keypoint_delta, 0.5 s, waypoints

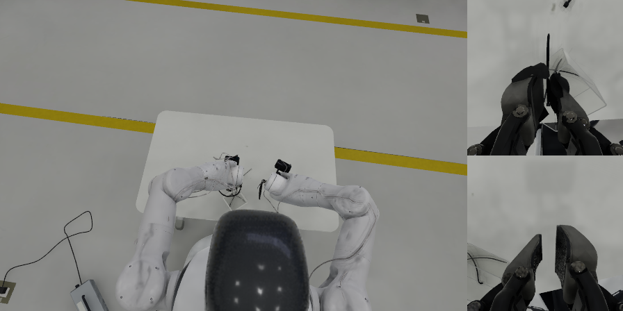R 211 1262 419, 7 95 30, 88 8 -46, 12. L 20 1288 437, 5 99 14, 99 -4 -12, 1. Camera 1359, 2 91 42, 100 -2 0

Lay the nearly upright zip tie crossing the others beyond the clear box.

R468500495500500502508500498 L474519550508491531516493529
